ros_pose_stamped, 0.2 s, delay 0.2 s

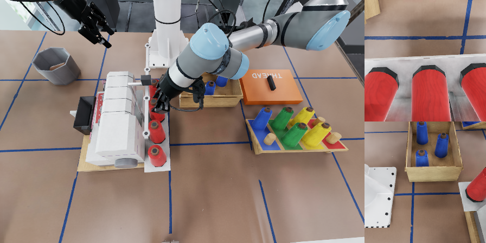R 264 -216 302, 1 49 -87, 100 -2 -1, 70. L 504 -54 217, -1 -50 -87, 100 -2 0, 49. Camera 801 6 705, -41 7 -91, 6 100 5
right_pose: {position: {x: 0.2643, y: -0.2163, z: 0.3021}, orientation: {x: -0.691, y: -0.676, z: -0.181, w: 0.181}}
right_gripper: {position: 0.0698}
left_pose: {position: {x: 0.5037, y: -0.0544, z: 0.2168}, orientation: {x: 0.690, y: 0.676, z: -0.184, w: 0.182}}
left_gripper: {position: 0.0491}

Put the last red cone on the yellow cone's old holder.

right_pose: {position: {x: 0.2642, y: -0.2164, z: 0.3022}, orientation: {x: -0.692, y: -0.675, z: -0.180, w: 0.181}}
right_gripper: {position: 0.0699}
left_pose: {position: {x: 0.5034, y: -0.0536, z: 0.2166}, orientation: {x: 0.689, y: 0.677, z: -0.184, w: 0.182}}
left_gripper: {position: 0.0700}
